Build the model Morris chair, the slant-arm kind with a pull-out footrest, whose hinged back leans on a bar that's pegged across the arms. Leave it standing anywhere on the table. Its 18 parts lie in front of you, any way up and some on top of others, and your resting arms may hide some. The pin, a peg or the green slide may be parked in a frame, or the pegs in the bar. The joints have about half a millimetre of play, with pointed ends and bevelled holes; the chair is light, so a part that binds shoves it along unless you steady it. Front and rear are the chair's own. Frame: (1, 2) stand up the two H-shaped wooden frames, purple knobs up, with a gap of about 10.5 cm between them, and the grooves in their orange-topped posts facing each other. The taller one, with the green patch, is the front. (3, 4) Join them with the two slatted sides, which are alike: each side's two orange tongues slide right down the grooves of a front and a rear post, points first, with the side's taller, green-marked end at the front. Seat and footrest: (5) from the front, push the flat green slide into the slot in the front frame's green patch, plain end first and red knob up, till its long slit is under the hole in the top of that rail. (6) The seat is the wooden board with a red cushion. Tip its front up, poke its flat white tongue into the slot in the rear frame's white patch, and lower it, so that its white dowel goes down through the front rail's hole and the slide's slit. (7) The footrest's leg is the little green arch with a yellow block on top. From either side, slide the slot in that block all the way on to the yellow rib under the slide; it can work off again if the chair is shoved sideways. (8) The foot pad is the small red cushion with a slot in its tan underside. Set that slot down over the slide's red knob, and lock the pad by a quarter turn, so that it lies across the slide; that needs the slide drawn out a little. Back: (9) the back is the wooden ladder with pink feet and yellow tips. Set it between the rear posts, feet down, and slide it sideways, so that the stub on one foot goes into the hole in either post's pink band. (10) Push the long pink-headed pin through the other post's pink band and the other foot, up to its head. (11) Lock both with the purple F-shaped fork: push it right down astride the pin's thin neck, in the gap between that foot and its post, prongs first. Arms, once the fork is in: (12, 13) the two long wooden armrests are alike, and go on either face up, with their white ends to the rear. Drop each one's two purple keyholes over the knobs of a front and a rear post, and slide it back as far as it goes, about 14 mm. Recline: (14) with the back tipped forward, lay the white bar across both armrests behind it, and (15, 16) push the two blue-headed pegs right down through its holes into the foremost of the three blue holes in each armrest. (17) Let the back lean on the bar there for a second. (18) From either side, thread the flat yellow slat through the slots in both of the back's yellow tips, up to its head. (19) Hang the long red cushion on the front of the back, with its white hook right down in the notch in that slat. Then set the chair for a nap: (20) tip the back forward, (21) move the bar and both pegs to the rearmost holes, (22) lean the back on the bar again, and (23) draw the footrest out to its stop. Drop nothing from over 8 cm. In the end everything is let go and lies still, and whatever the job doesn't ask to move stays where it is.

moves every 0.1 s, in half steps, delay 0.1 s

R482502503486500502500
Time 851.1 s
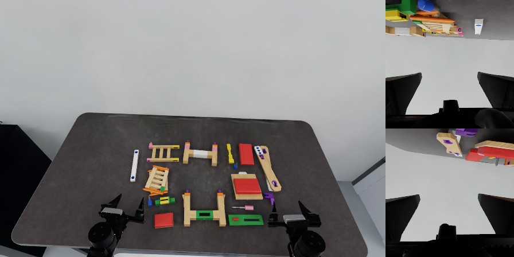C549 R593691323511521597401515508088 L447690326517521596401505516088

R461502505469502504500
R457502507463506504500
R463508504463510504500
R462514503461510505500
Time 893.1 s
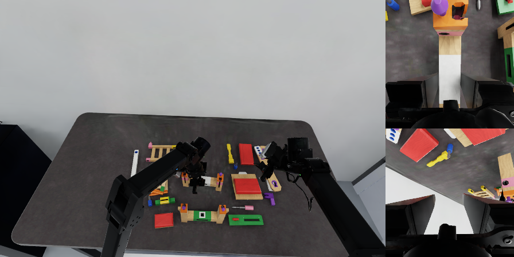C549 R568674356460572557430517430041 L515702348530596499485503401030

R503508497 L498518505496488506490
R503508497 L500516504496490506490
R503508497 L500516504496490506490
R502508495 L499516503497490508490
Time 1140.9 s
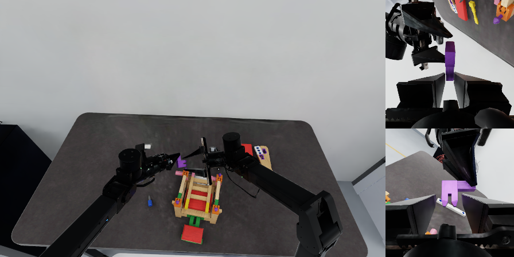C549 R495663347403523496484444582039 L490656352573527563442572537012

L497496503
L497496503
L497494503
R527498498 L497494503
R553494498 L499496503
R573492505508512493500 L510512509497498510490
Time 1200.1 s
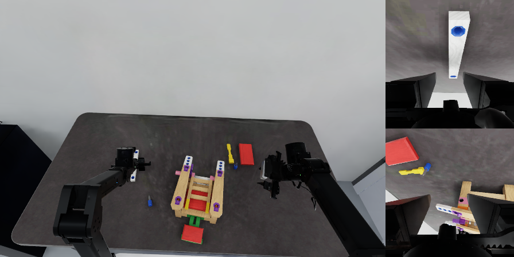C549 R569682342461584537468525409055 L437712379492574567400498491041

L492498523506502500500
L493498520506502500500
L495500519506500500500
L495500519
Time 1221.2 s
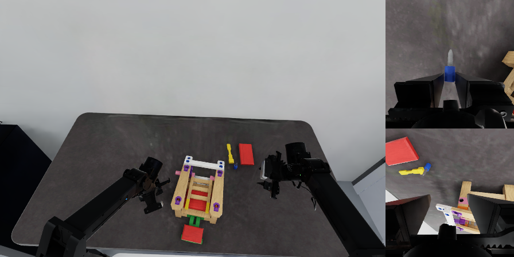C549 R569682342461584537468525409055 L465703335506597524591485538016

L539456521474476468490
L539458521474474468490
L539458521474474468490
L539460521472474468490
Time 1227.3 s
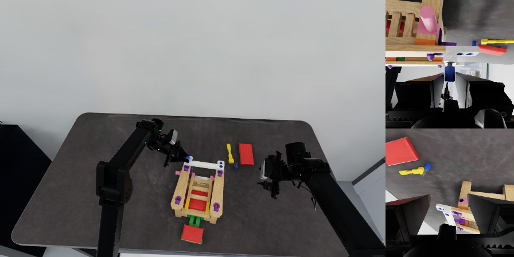C549 R569682342461584537468525409055 L501683364586549483515509598016

L500524500
L501520497
L501520497
L499526498
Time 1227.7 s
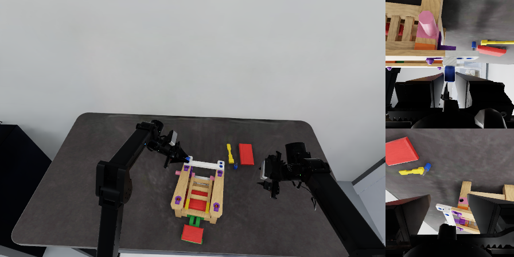C549 R569682342461584537468525409055 L501684364586547483514509599015

L498532496500502506490
L497534497501502508490
L500500500500500500490
L500500500500500500490
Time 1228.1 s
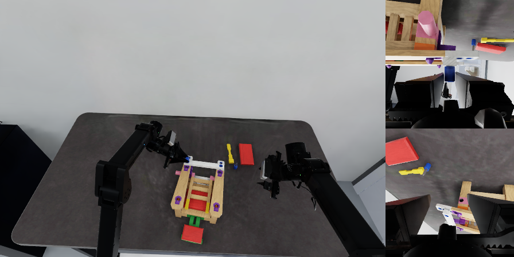C549 R569682342461584537468525409055 L501684364588544483514509599015

L500504500
L502504499
L504504498
L504504498501502502518
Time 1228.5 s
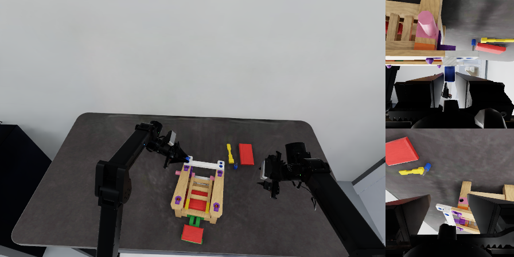C549 R569682342461584537468525409055 L501684364588544483514509599015

L503504497501502502518
L503504497501502502514
hold
hold
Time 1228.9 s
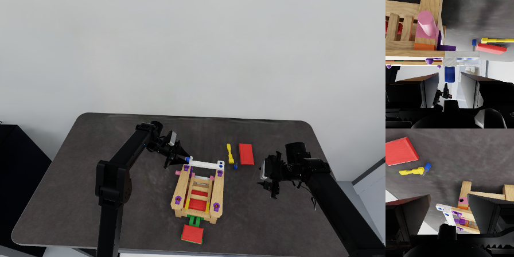C549 R569682342461584537468525409055 L501684364588544483514510599031

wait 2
L487496499
L472490501
L463486504
L459488506502500504500
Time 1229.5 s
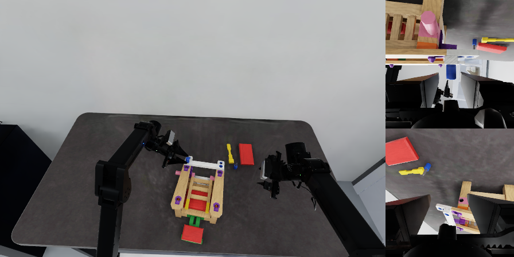C549 R569682342461584537468525409055 L498683364588545483515509598031

R494520522495508504500 L455492495503496512500
R486538545492518507500 L451494486502492521500
R483542553490522508500 L453492485505490522500
R484540556492524507500 L453492485505488524500
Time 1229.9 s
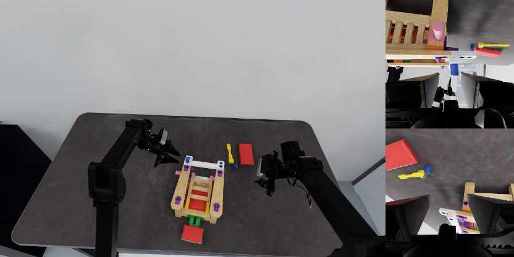C549 R567687346461585536462520410055 L490681363585551486511508599031

R486542560492524506500 L449498482504484524500
R487538557493524505500 L452500483503484523500
R486538555492524507473 L450500484505484522500
R483540559492526507473 L449502480504484524500
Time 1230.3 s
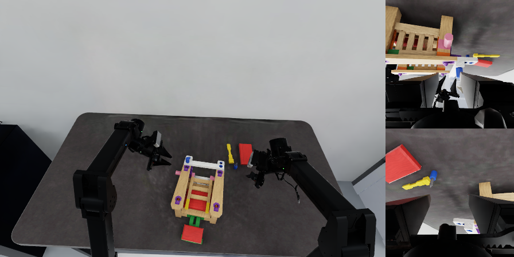C549 R564696356462586535450513415049 L482680359577563495502506600031

R484540556492524506484 L451500481505484522500
R486542555492524506500 L451502481505482522500
R486544560492524507500 L449504480505482522500
R486542555492524507500 L451504481505482522500
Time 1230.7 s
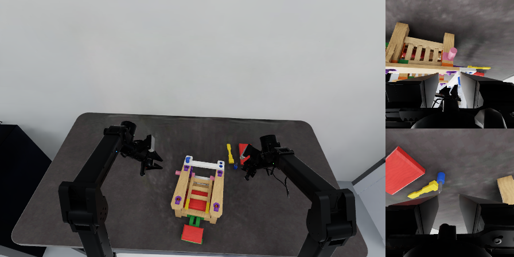C549 R560704366464586535438505422028 L473680355568573504492503600031

R492522533497516503500 L446506474505478524500
R499504513500508500500 L438508469506474526500
R503498507 L456504483505482517500
R502500506 L460506486505484517500
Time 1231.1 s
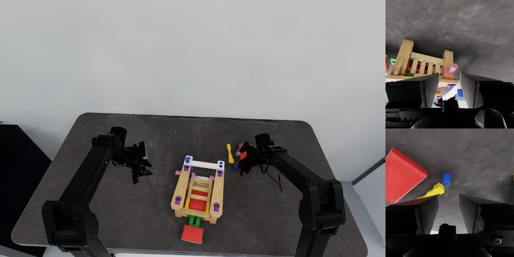C549 R559708372464586535431502427028 L464681349556582514479498598031

R502500504 L459510480505482517500
R502502504 L457506479505480517500
R502502504 L473502492505488511500
R503502503 L477502492504490509500
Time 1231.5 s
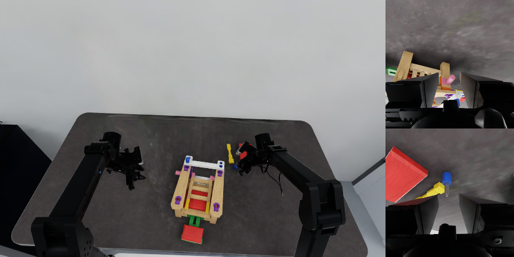C549 R559708372464586536431502427028 L458682346546586520470494595031

R503502503 L477504490504490509500
R503502503 L477502490504488509500
R503502503 L480502493503490507500
R503502503 L482502494504490505500
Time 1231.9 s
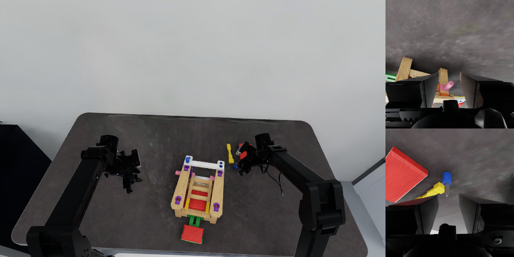C549 R559708372465586536431502427028 L454683343540588523466491594031

L482502494504492505500
L483500496505492507500
L483500496503492507500
L488500498502494506500
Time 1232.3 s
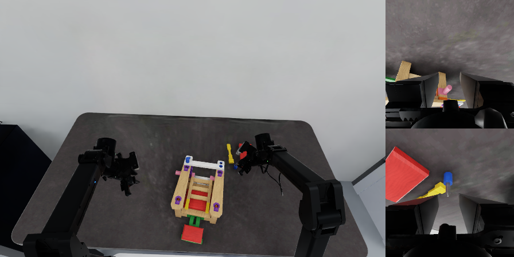C549 R559708372465586536431502428028 L452684342537589526463489592031

L494500500
L496500502
hold
L496498502
L496498502
L496498502
L496498502
L496498502
L496498502
